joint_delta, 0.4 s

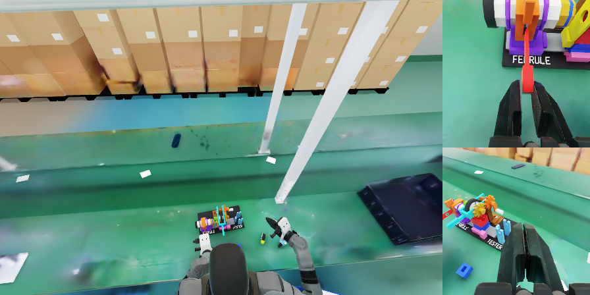R joints 19 -55 -37 -28 58 28 38, 259 -216 229, 79 56 -25, 58 -81 0, 0. L joints -1 19 -24 -46 -66 52 77, 226 97 76, 71 8 -70, 14 -99 3, 10. Camera -47 25 1129, 66 -4 -75, -7 -100 -1

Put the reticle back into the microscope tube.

L490499502512505497498490
